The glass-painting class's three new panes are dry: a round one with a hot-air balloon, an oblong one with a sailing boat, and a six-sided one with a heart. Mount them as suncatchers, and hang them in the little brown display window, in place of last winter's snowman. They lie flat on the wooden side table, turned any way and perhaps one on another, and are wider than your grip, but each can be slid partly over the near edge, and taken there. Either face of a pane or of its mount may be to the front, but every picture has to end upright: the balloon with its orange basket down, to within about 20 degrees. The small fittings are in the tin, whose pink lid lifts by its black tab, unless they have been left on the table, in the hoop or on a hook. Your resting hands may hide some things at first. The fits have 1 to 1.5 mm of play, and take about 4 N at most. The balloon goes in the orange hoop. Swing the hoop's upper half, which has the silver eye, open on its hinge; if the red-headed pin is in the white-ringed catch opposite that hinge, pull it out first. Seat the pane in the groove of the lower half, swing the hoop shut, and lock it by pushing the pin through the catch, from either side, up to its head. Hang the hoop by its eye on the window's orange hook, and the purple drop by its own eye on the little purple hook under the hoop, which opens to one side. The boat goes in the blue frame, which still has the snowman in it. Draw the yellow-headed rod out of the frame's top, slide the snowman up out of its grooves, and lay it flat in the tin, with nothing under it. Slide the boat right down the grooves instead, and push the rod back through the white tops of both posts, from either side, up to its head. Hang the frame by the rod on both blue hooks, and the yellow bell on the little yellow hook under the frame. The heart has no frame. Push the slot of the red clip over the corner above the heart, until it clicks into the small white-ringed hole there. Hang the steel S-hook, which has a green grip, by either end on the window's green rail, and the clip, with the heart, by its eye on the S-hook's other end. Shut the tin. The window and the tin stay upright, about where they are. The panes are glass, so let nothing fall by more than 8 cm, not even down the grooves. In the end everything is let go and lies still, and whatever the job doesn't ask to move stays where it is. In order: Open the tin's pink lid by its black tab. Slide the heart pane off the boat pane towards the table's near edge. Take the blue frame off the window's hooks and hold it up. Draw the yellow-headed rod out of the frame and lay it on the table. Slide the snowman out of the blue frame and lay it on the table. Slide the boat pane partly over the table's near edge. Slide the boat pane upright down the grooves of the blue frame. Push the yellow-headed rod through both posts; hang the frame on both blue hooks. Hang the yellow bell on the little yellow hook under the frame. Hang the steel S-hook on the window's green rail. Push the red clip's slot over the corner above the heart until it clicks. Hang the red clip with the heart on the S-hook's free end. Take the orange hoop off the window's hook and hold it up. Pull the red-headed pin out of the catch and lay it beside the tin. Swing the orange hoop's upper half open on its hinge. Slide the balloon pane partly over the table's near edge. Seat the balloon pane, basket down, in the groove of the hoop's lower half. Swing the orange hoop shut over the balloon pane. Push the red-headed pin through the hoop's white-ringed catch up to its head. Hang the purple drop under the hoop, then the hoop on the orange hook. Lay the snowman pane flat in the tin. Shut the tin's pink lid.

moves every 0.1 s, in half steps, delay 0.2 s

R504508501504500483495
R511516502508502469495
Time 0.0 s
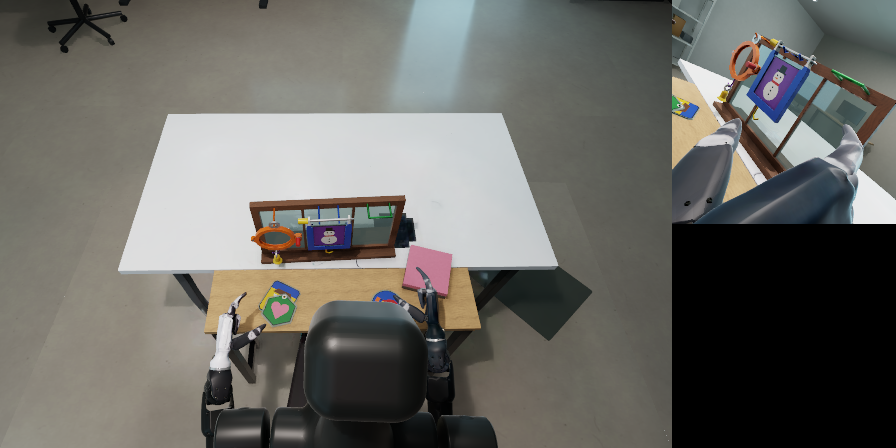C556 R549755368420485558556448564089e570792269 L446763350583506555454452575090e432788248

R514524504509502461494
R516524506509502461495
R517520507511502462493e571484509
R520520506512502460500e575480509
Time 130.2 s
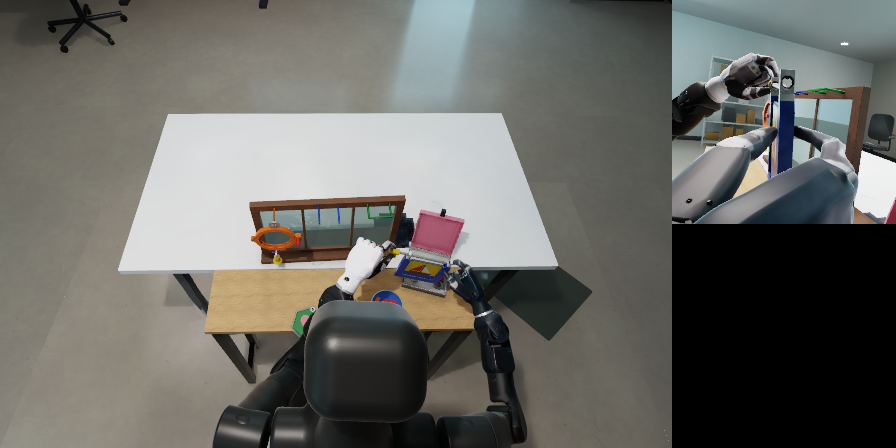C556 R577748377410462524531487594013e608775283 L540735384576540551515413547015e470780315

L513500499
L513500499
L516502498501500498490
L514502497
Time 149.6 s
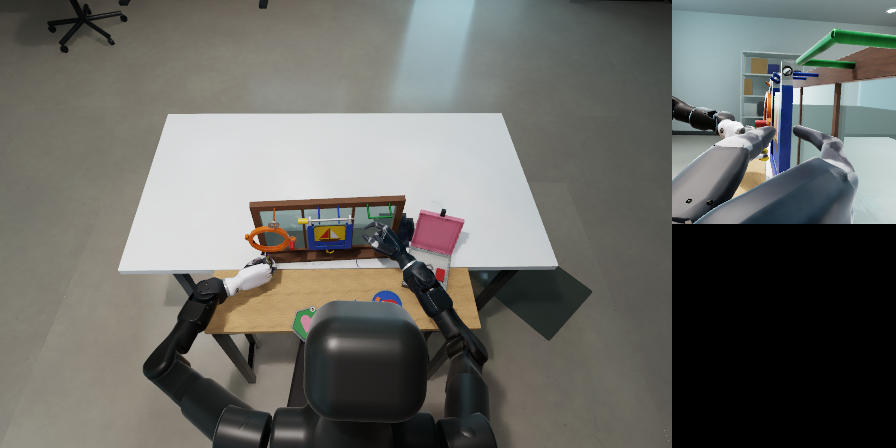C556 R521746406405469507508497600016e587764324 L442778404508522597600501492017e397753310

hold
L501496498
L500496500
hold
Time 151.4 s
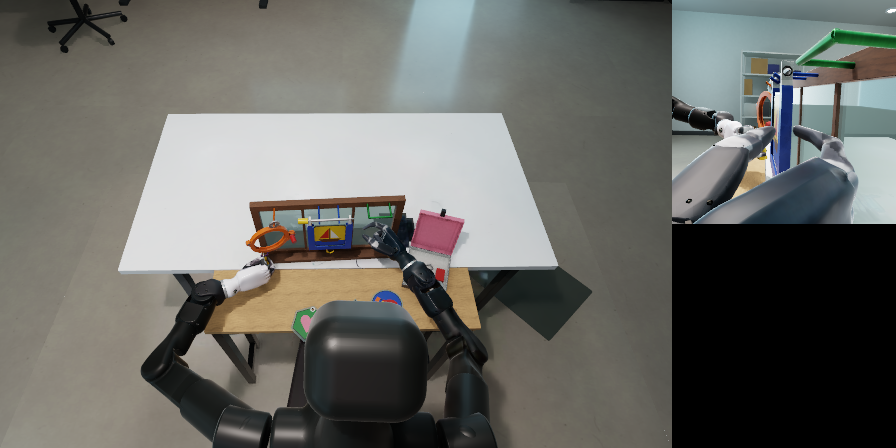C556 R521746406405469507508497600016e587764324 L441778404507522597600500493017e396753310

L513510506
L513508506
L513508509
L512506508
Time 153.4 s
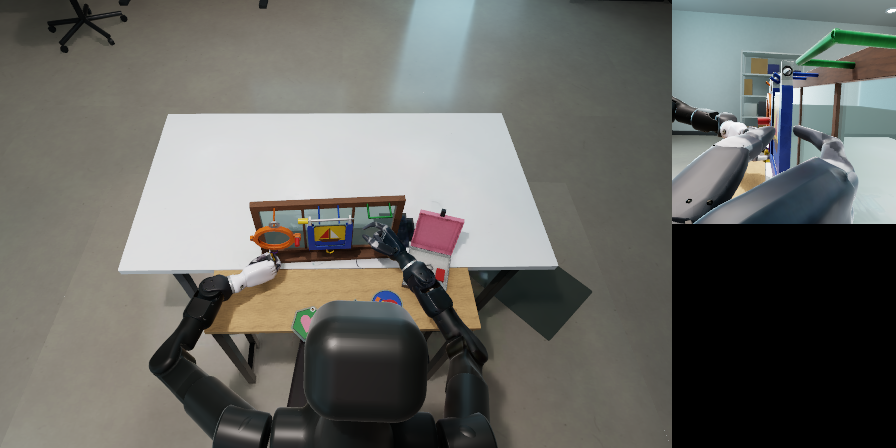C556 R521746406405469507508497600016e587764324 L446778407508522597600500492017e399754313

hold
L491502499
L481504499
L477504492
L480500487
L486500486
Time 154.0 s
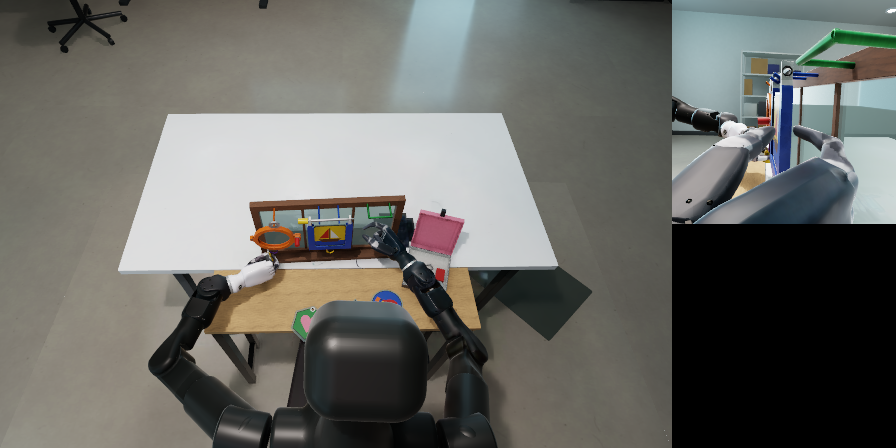C556 R521746406405469507508497600016e587764324 L444778407507522597600501492017e399753313

L491502484
L494500484
L494498484
L491500484
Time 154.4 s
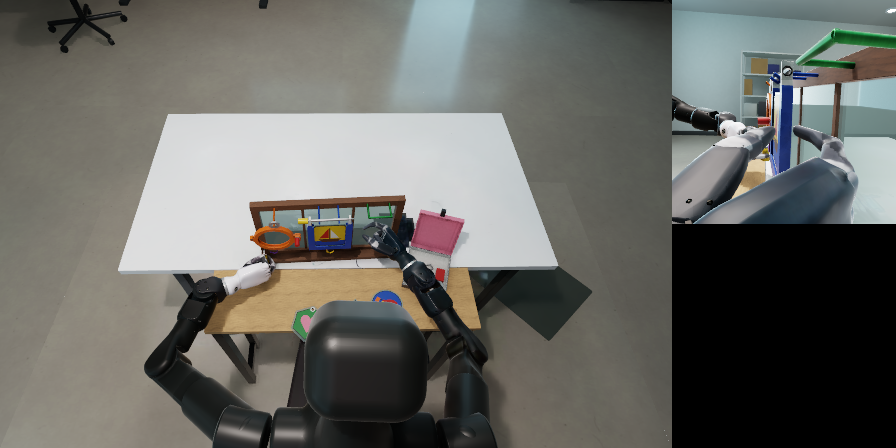C556 R521746406405469507508497600016e587764324 L442778405508522597600501492017e397753311

L492500483
L493500486
L496500492
L497498498
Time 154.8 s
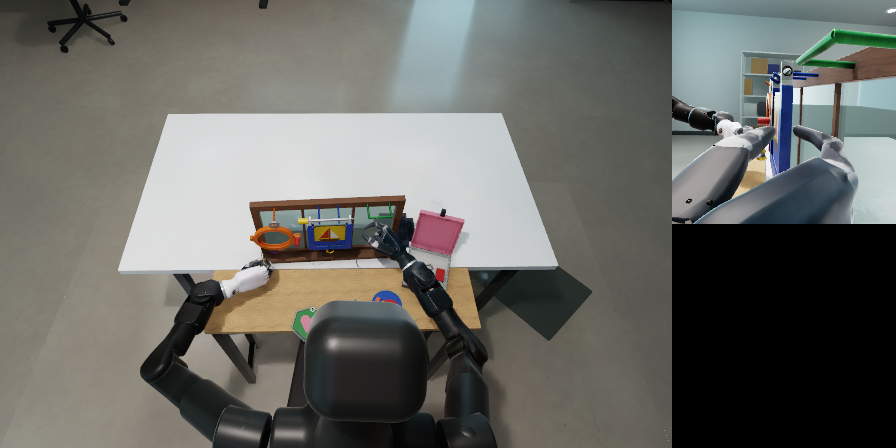C556 R521746406405469507508497600016e587764324 L441778402508522597600501491017e396752309

hold
hold
R515494481500502507500 L517478489503500499490
R530488462502506516500 L538458479506502499490
R542492451502508518500 L550446471507504497490
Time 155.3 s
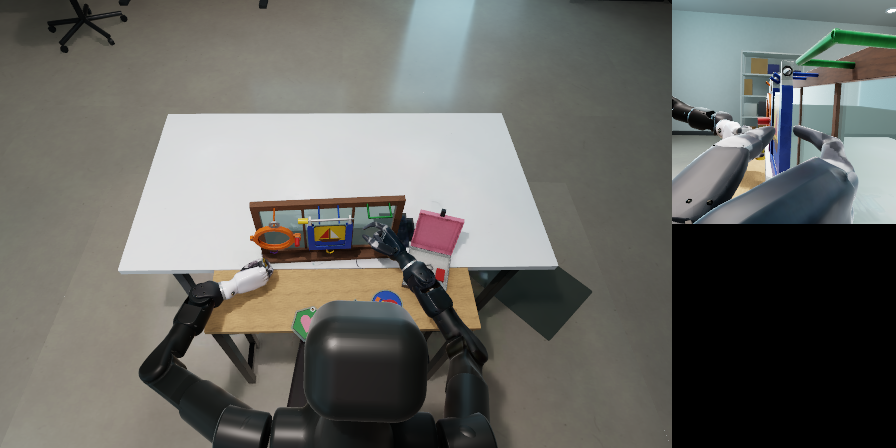C556 R521745405406467506508496600016e588765322 L441777402507521597600501492017e395752308

R530506465501504510500 L532466478
R532506463499504512500 L539480480503502499490
R538494458503508517500 L554484483503502499490
R543490447504508519500 L575478478506504499490
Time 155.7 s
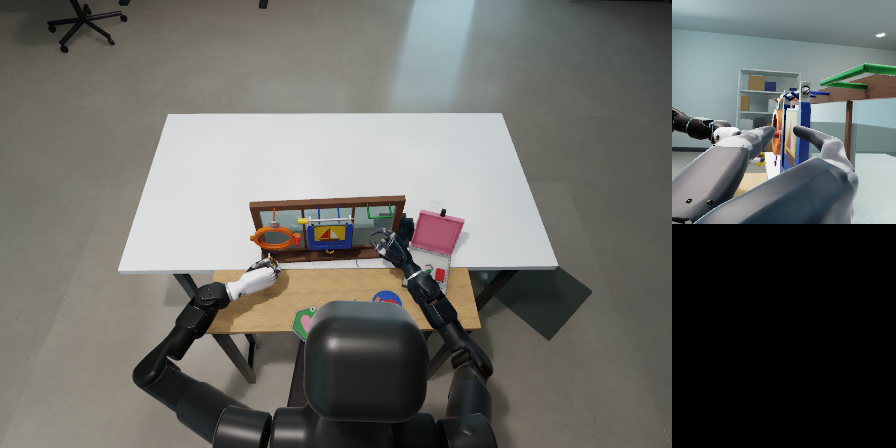C556 R527742397410458509512495599016e591769315 L448769398508518598600500492017e393751306

R528506466499504512500 L552488484
R528506466499506512500 L555502489
R534494460502508516500 L564514497502502501490
R539490449504508519500 L584514493504504498490
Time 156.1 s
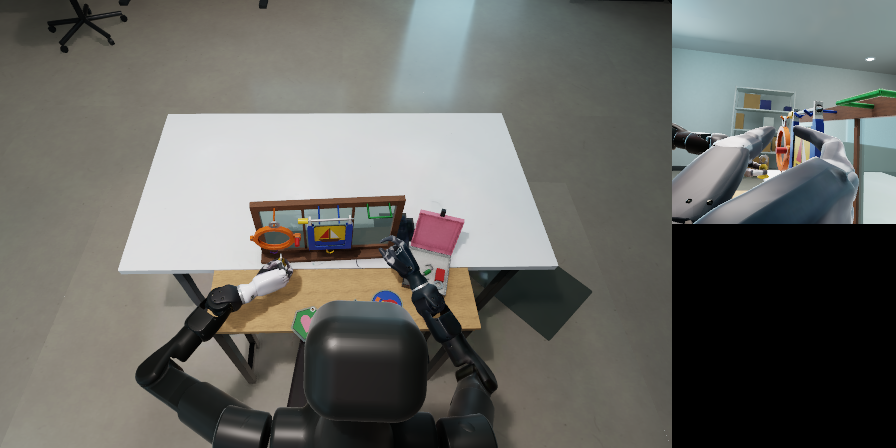C556 R533740390415449511517494598016e594774307 L458766396508515599600500492016e395754307

R526502464499504512500e490530453 L565508493502506497490
R528502466499504512500e484530451 L562512498
R527498456502504516500 L565518503503502499490
R525496444502504518500 L581522501
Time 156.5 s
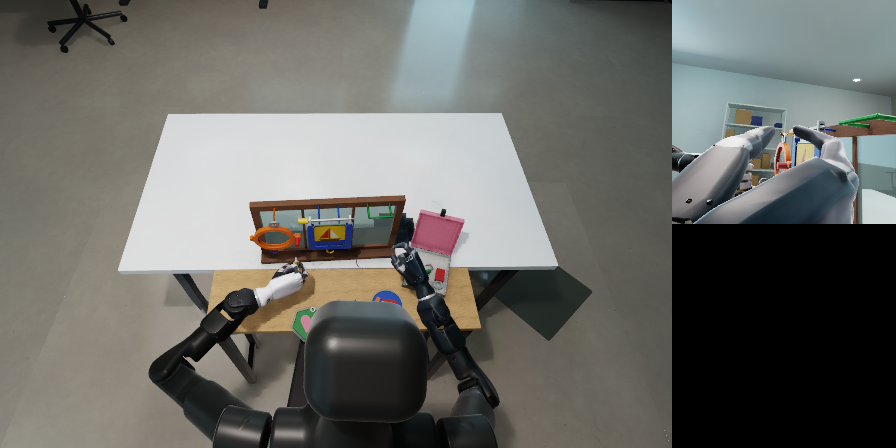C556 R541736383421440514523492597016e594778299 L469769395510513599600499490016e401759310

R522500464500504514500 L562518498
R525500466500504514500e479524455 L558516500
R531494461501506517500e472526448 L563520506504502501490
R530492448503506521500 L579526504
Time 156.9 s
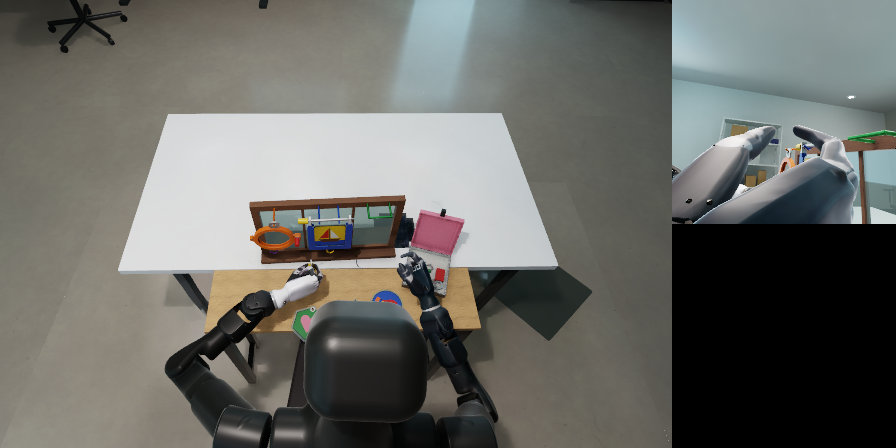C556 R546735375427433515526493596016e592782290 L481772395510512599599498490016e408764313

R513504463500502514500 L560518499
R507506483498502506500 L558514507
R502502497 L563518518503502499490
Re479508496 L572520521
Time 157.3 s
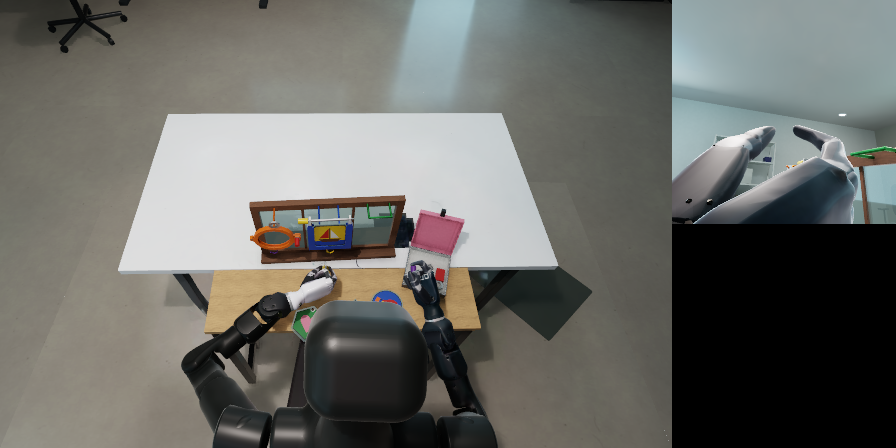C556 R550734369434427516529494595016e589785284 L491777396511511599599499489016e417768316

Re476510496 L557512511
R492502497 L535506523504502498490
R489504498 L518502534
L515504536
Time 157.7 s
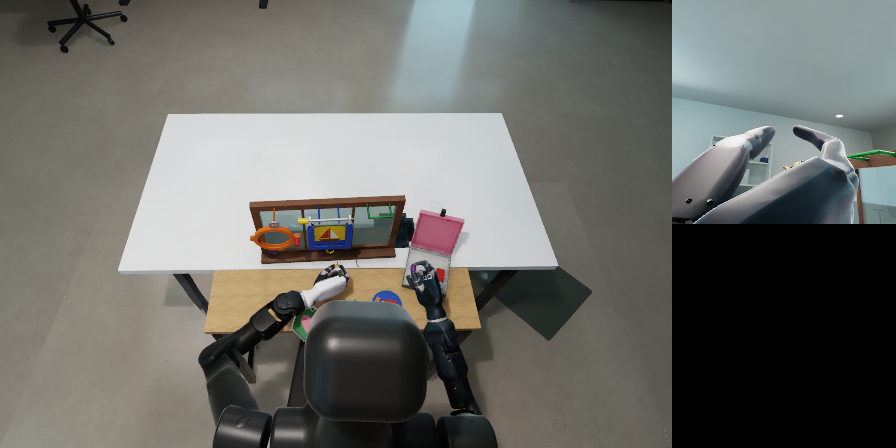C556 R550733369434427516529494595016e588786283 L501780400512510599599498489016e425770320

L517498528
L516496523
L512496518
L512496515
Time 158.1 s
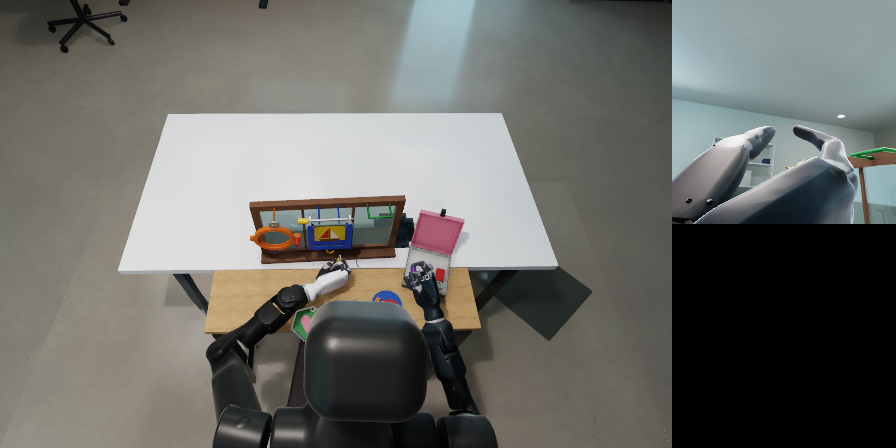C556 R550733369434426516530494595016e587786283 L502782406511510599599498489016e429769323

Re487504498 L512496515
Re487504498 L512498515
L510496514
L509496508
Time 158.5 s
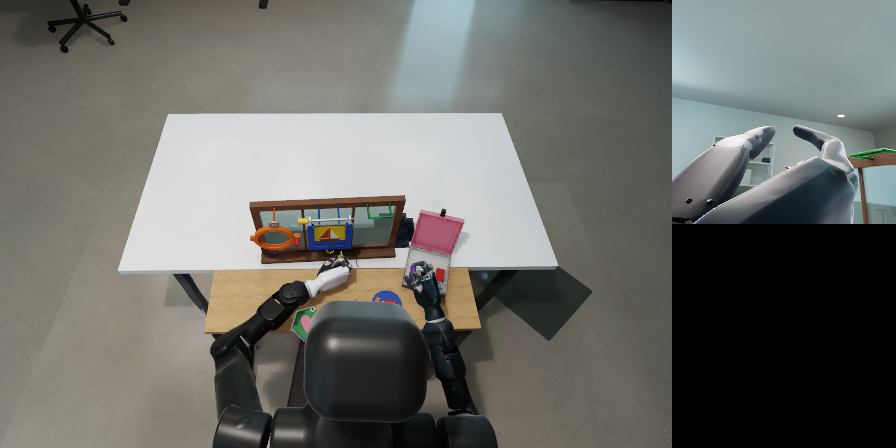C556 R550733369434426516530494595016e586787283 L503782409511509599599499489016e431769325

L508494503
L507494500
L506496499
L506496499
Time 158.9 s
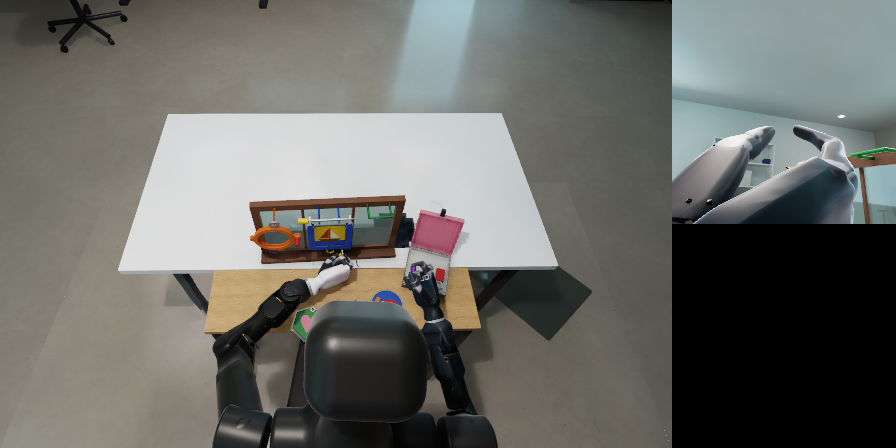C556 R550733369434426516530494595016e585787282 L504782410511509599599499489016e432768326

L506496499
L504496501
hold
hold
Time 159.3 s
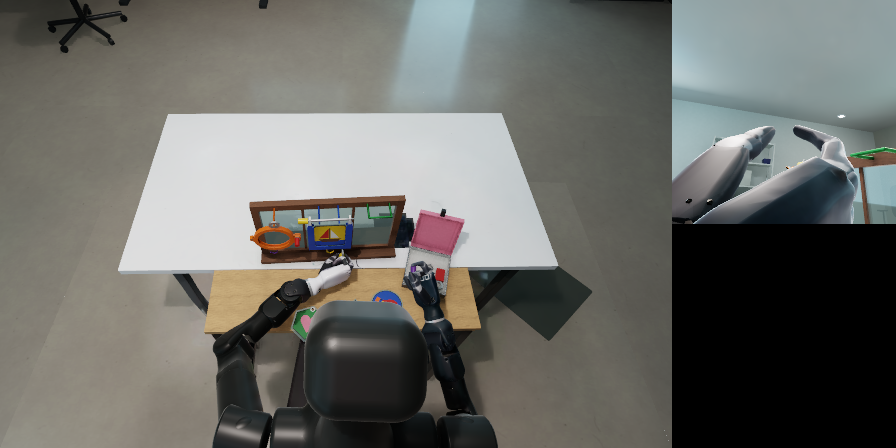C556 R550733369434426516530494595016e585787282 L504782410512509599599499488016e432768326

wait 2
L494498498499502502490
L488498497497504501490
L485498497499504502490
L480498501498504503490
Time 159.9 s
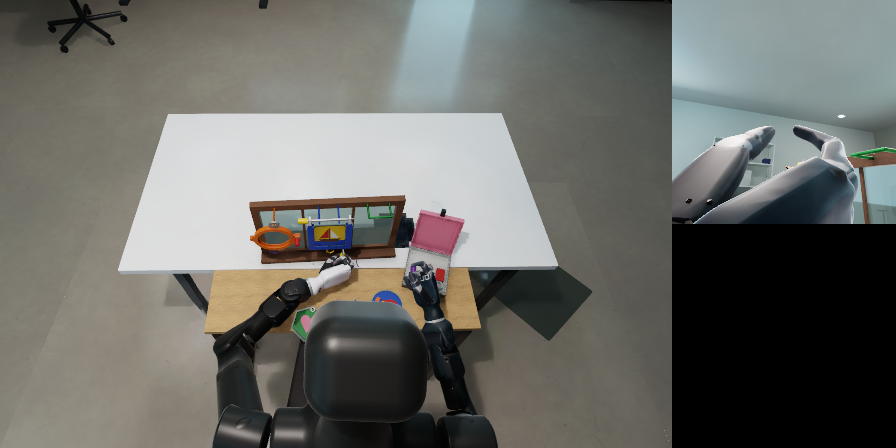C556 R550733369434426516530494595016e585787282 L504781409514509599599498486016e432768326

L481498499498504503490
L481496499498504503490
L486500500
L492500502
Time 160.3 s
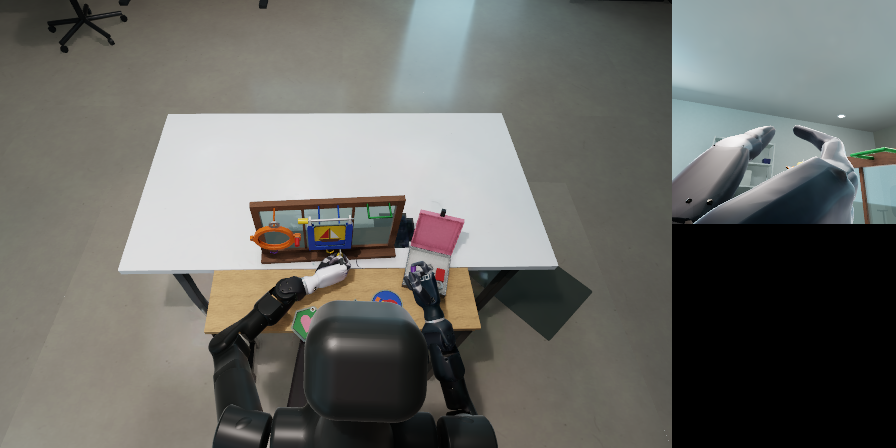C556 R550733369434426516530494595016e585787282 L502780409517511598599499483016e429767327

hold
hold
L497504501
L497504501
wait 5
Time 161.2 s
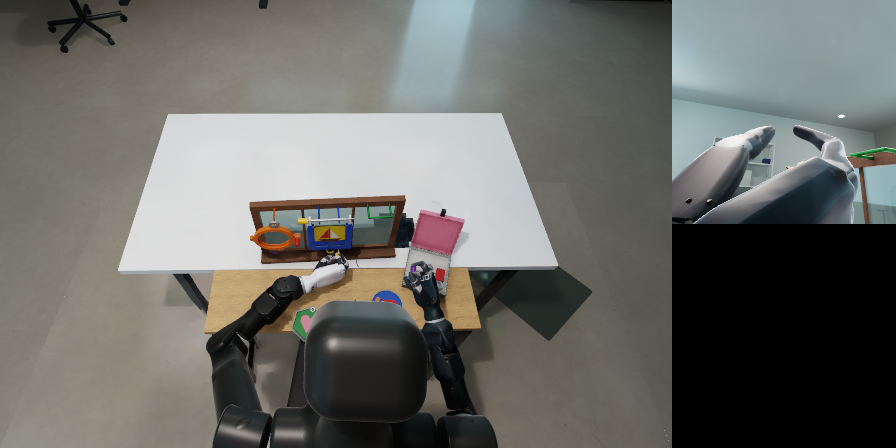C556 R550733369434426516530494595016e585787282 L500780409517511598599499483016e428766327

L494500498
L488500499500504500490
L488500499
L486502500
L486500500
L488500499
L490504501
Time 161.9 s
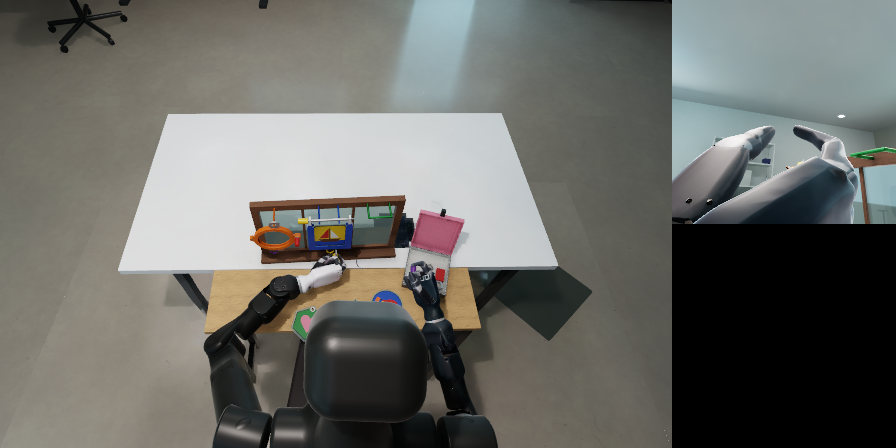C556 R550733369434426516530494595016e585787282 L498781409519512597598500481016e427765327

L490508501
L491508499
L489510498
L489514498
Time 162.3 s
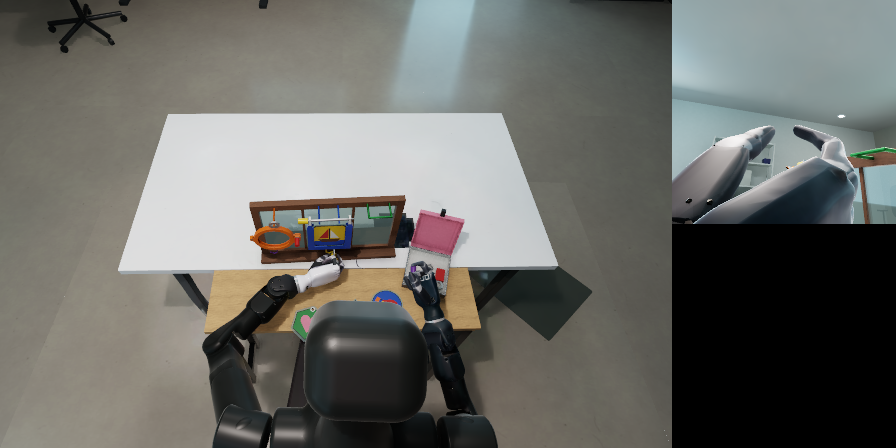C556 R550733369434426516530494595016e585787282 L497781409519511598598500481016e426765326

L491512499
L494514498
L498514499e511516491
L498514499e511516491
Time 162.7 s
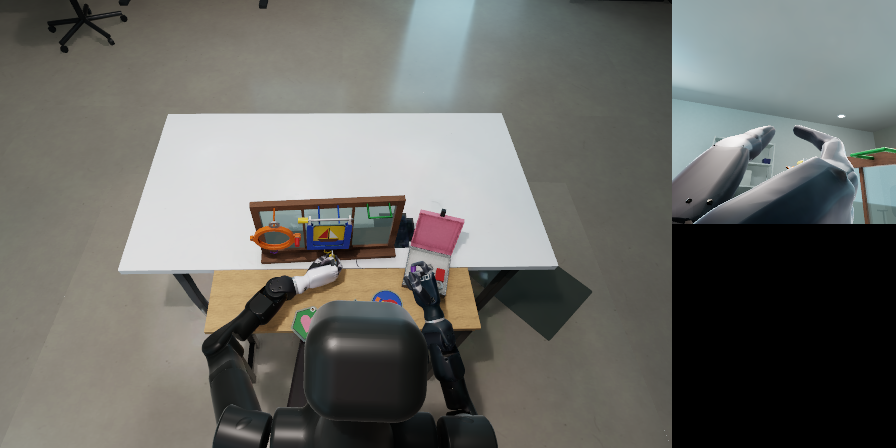C556 R550733369434426516530494595017e585787282 L496782409519511598598499481016e426766325

L501510498
L502508497
L499506497
L499506497
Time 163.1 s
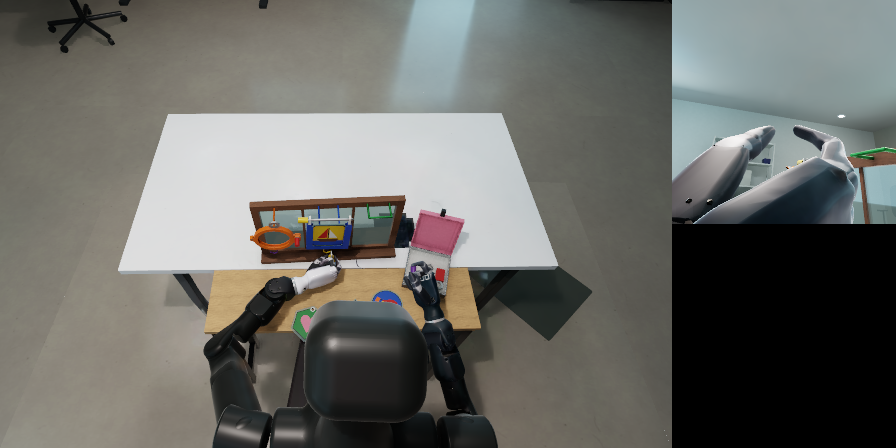C556 R550733369434426516530494595017e585787282 L495783409519511598598499481016e427767325

L501504498
hold
hold
hold
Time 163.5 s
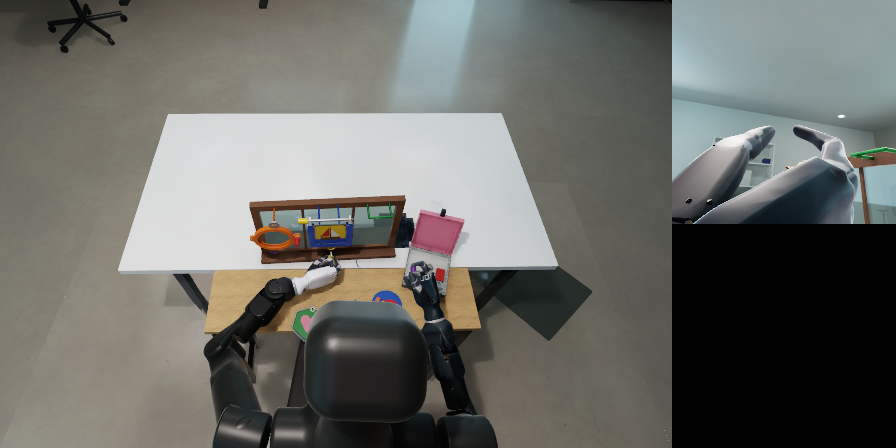C556 R550733369434426516530494595017e585787282 L495784409519511598598499481016e427767324

hold
hold
hold
hold
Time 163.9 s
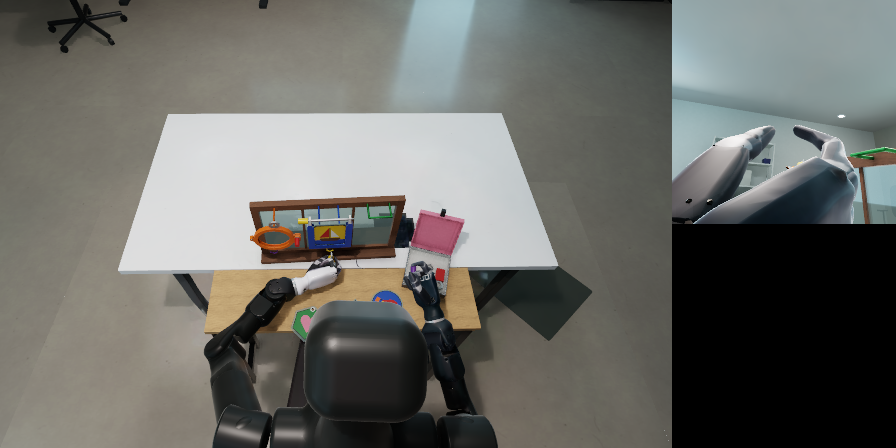C556 R550733369434426516530494595017e585787282 L495784409519511598598499481016e427768324

L499502502
L499506502
L500508500
L501506498
L501504498
hold
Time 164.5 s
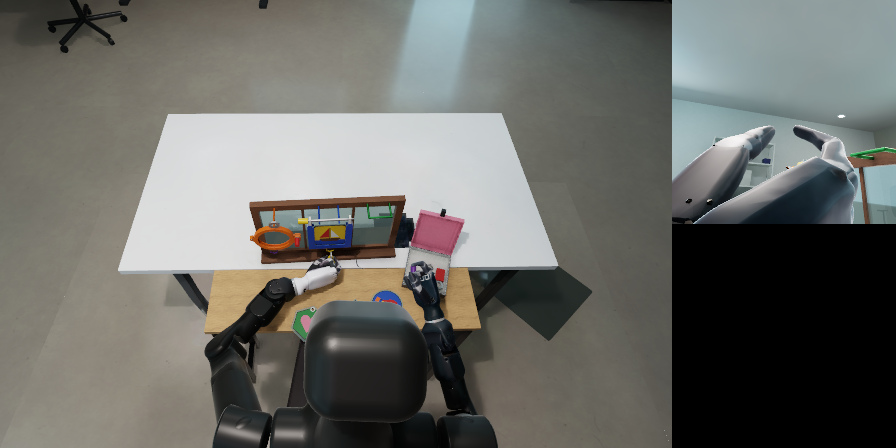C556 R550733369434426516530494595017e585787282 L495786409518511598598499482016e428768324

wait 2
L514502500
L526504500
L535496502
L532488502
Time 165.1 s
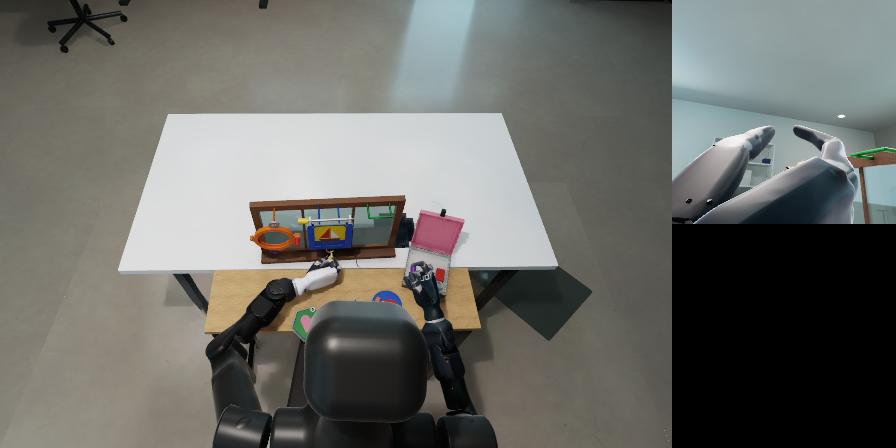C556 R550733369434426516530494595017e585787282 L497787409519511598598499481016e429768325

L521490504
L511480502
L503476502
L502468501
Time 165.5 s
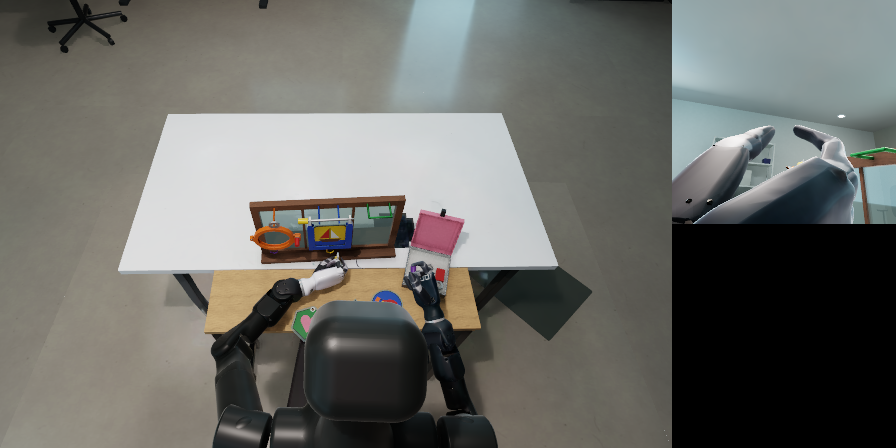C556 R550733369434426516530494595017e585787282 L501785409519512598598499481016e431768325

L497466505
L497476505
L496486507
L497496505
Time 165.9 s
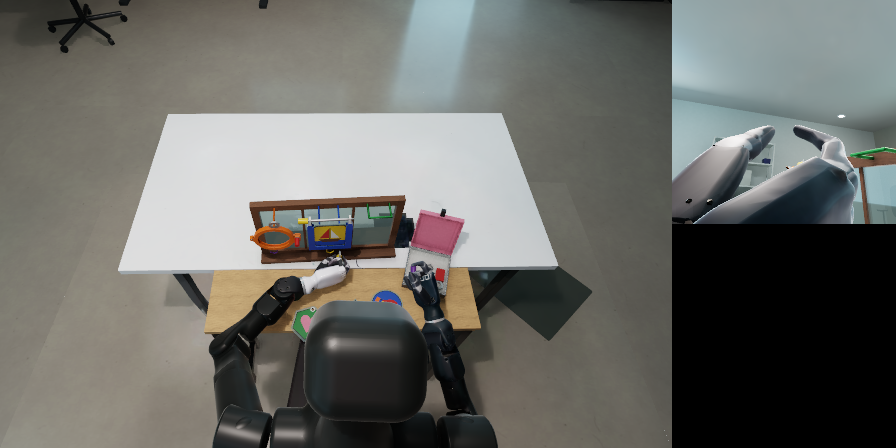C556 R550733369434426516530494595017e585787282 L502781409520511597598499480016e430767326

L497496505
L497496505
L495498504
L496498502
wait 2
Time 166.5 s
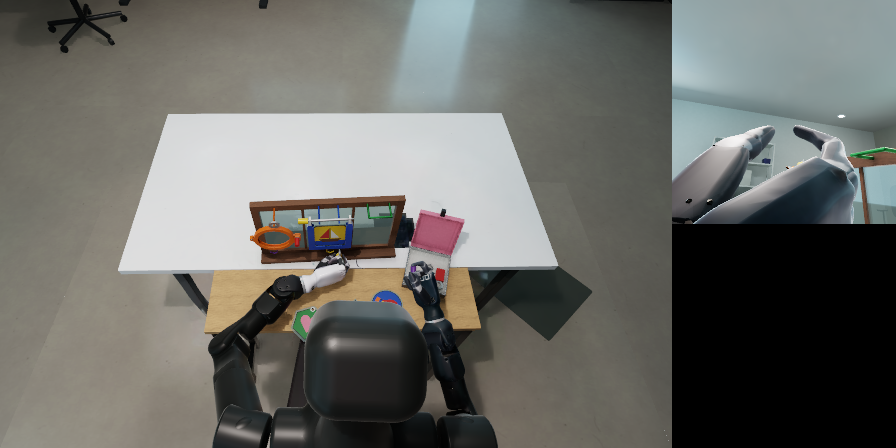C556 R550733369434426516530494595017e585787282 L501780409519511598598499481016e430767326

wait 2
L496498502
L492498502501502498490
L489498502
L487500501
L487498498
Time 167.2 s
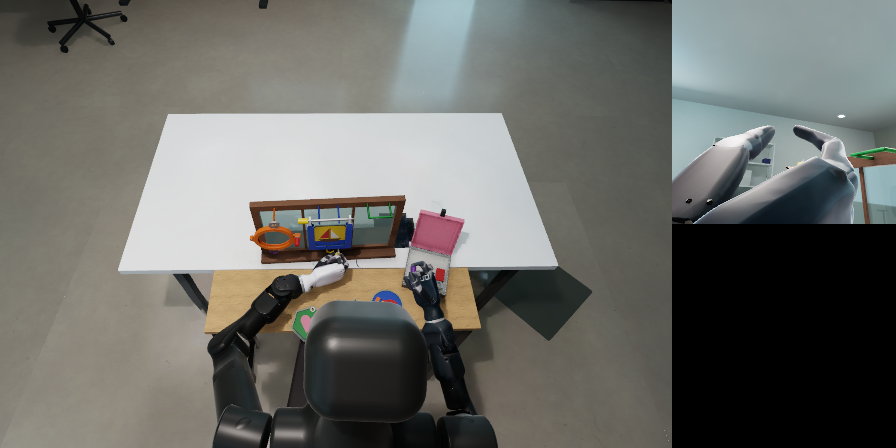C556 R550733369434426516530494595017e585787282 L500780410519511597598499481016e429767326

L488500497
L492502497
hold
hold
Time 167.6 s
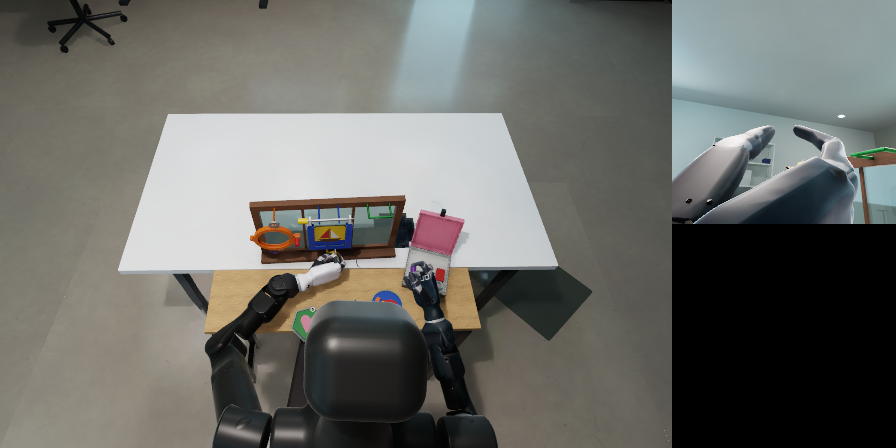C556 R550733369434426516530494595017e585787282 L498779410519511598598499481016e428766326

L502500497
hold
hold
hold
hold
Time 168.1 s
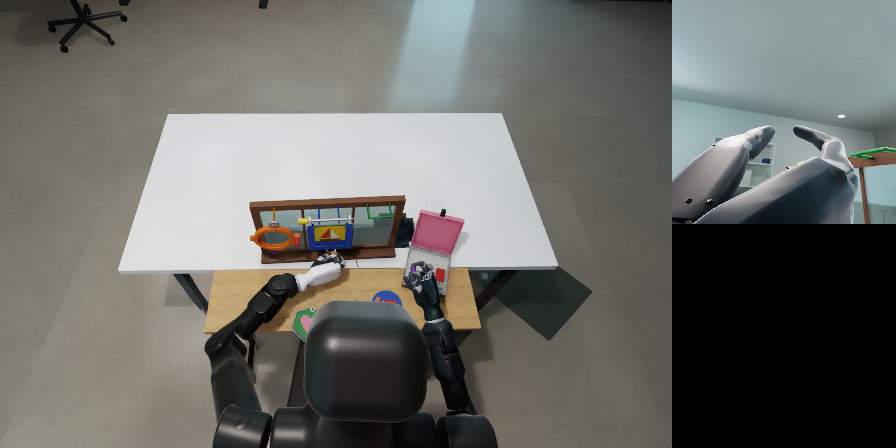C556 R550733369434426516530494595017e585787282 L498779410520510598598499480016e428766326

hold
L499504497498502499490
L501508496499504502490
L495510497
L491510499
L490512501
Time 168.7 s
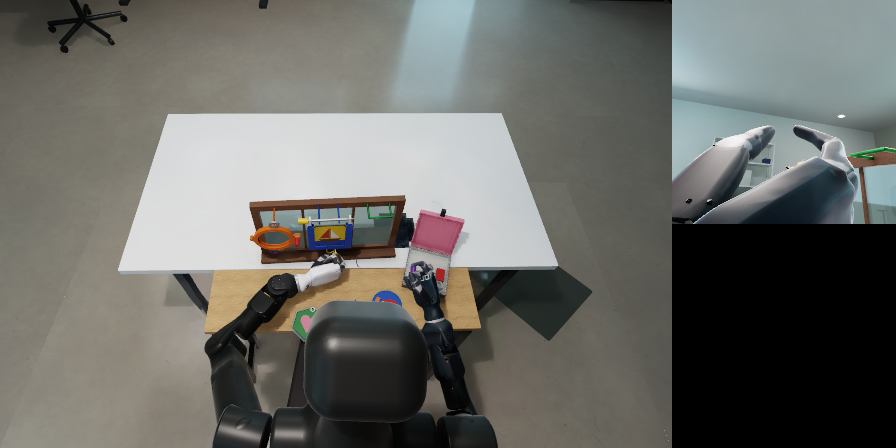C556 R550733369434426516530494595017e585787282 L498780409521511597598498479016e427766326

L491514499
L489514498
L489514498
L491516499
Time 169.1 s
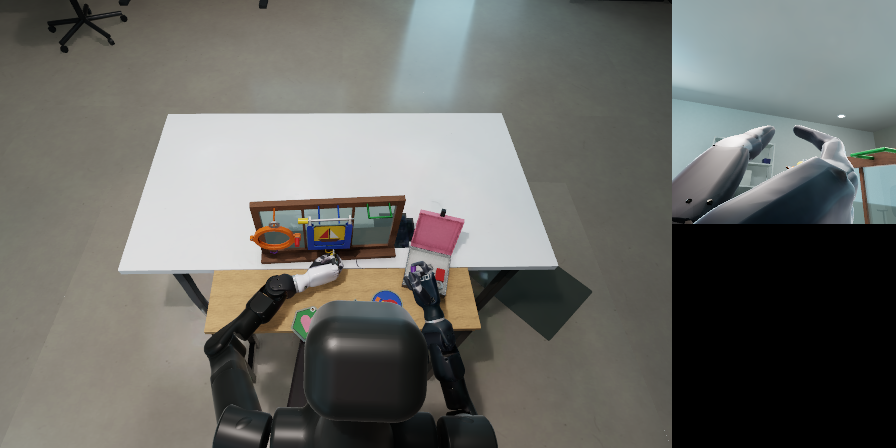C556 R550733369434426516530494595017e585787282 L497781409522510597598498478016e427766326

L493516500
L496512499
L498508499
L501504498
